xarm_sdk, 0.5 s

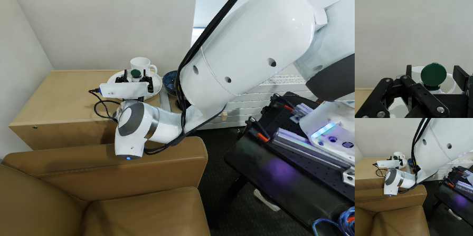R 616 349 172, 77 -60 21, -61 -79 0, 64. Camera 109 626 509, 47 -50 -73, -68 -73 6
arm.set_servo_cartesian([616.2, 349.0, 172.3, 0.7, -77.7, 141.8])
arm.set_gripper_position(645)

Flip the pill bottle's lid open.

arm.set_servo_cartesian([577.7, 379.0, 190.5, 0.8, -77.7, 141.6])
arm.set_gripper_position(720)
